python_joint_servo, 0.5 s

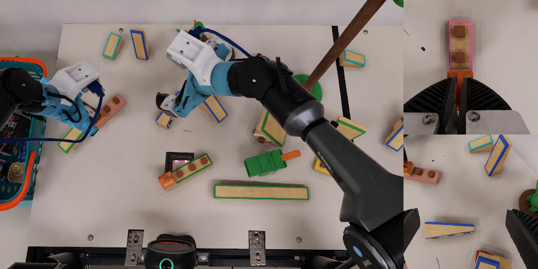R joints 28 106 -81 39 35 -55, 402 37 139, 36 62 -70, 86 -50 0, 94. L joints -1 97 -64 -13 51 51, 351 246 54, 19 -17 -97, -68 -73 -1, 6. Camera 117 -22 690, 28 1 -96, 1 -100 0
right.servo_j([0.485, 1.849, -1.420, 0.676, 0.618, -0.964])
right.gripper.move(0.094)
left.servo_j([-0.024, 1.691, -1.122, -0.225, 0.896, 0.893])
left.gripper.move(0.006)

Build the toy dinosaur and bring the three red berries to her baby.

left.servo_j([-0.025, 1.720, -1.093, -0.228, 0.895, 0.902])
left.gripper.move(0.000)
